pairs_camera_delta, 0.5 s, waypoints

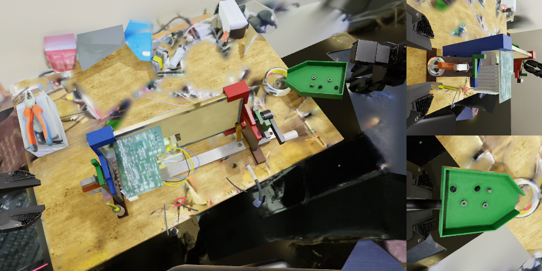R 433 -160 841, -12 2 99, 18 -98 4, 16. L -360 131 644, 80 -9 59, 37 85 -38, 49. Camera 823, 0 -41 -91

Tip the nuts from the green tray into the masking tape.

R: position x=-10 y=-9 z=-16 rotation rx=-2.3 ry=+5.3 rz=-2.6 grip=-16 | L: position x=+1 y=+0 z=-1 rotation rx=+0.4 ry=+0.0 rz=+0.4 grip=+1
